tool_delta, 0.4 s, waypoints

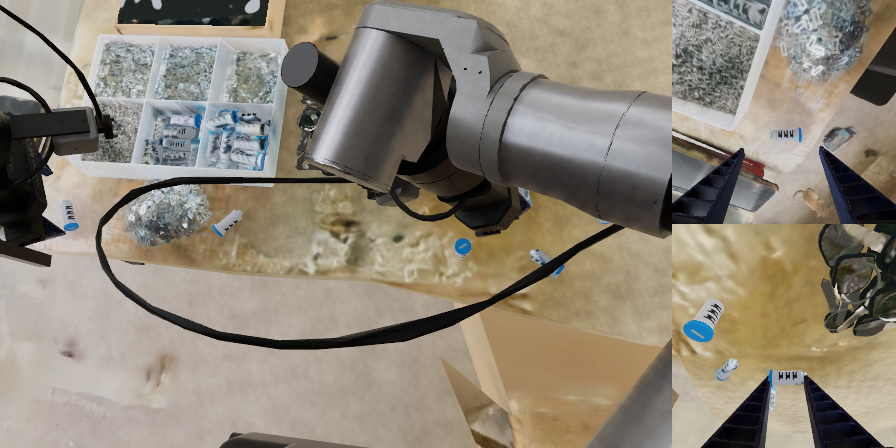R 98 676 187, 39 92 -3, -4 5 100, 35. L -425 668 192, -1 100 -4, 32 -4 -95, 77. Camera 715, -14 97 22, 99 14 0

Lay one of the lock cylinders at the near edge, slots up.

R569485460498548507488 L501500500500500500499
